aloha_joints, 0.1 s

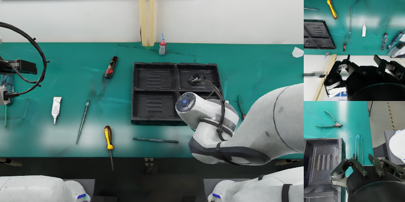R joints 18 -12 12 -169 -31 135 -32, 243 -279 69, -3 -50 -87, -100 5 1, 54. L joints 2 -62 9 -160 6 126 3, 349 392 390, 47 1 -88, -1 100 0, 88. Camera 2 -6 847, 47 -1 -88, 0 -100 1
[0.029, -1.088, 0.154, -2.792, 0.110, 2.195, 0.058, 0.99, 0.318, -0.211, 0.213, -2.956, -0.548, 2.357, -0.550, 0.61]

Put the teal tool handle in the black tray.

[0.029, -1.088, 0.154, -2.792, 0.110, 2.195, 0.058, 0.99, 0.308, -0.211, 0.220, -2.954, -0.565, 2.362, -0.535, 0.62]
